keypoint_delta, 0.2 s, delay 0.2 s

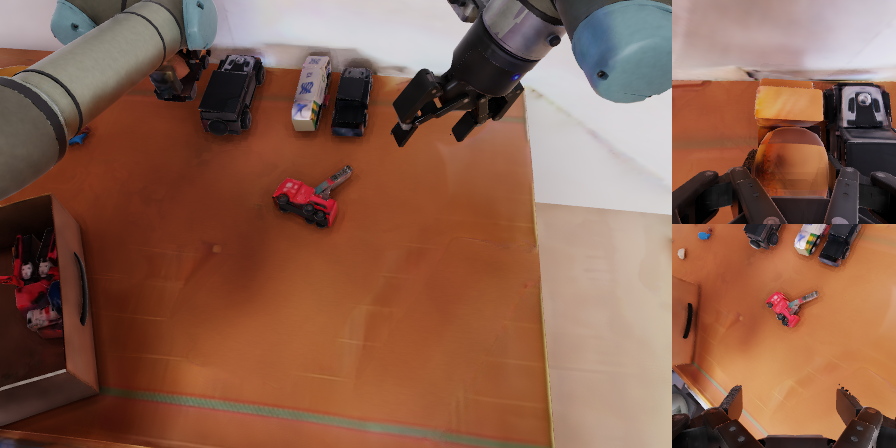R 83 555 464, -43 90 -2, 84 41 36, 88. L -346 757 834, 4 98 20, 99 -1 -17, 65. Camera 856, -5 85 53, 100 5 0

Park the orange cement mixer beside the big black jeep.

R500500500 L500515505461500507541500493
